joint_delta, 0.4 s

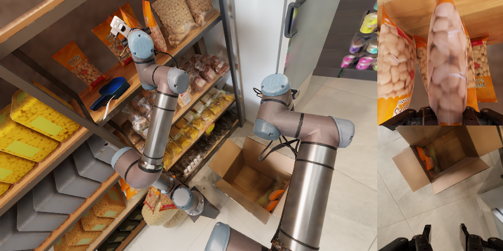R joints 109 -73 58 -87 -101 42, 588 37 1125, 27 -13 -95, 39 92 -1, 44. L joints 100 -89 53 -122 -29 -14, 413 702 1549, 30 94 -17, -95 32 7, 29. Camera 158 -98 1805, 18 60 -78, 69 -64 -34

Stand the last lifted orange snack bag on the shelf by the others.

R500500500500500500499 L536530482462475525499
